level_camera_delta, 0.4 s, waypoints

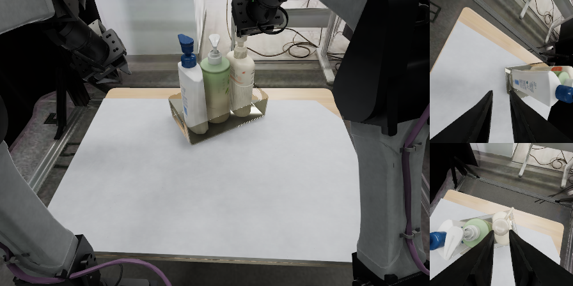R 64 288 608, -23 77 59, 95 4 32, 24. L -225 334 512, 19 85 48, 86 -38 34, 25. Camera 543, -2 75 66, 100 3 0

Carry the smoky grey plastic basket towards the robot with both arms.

R585564489484482531501 L590589495478497488499
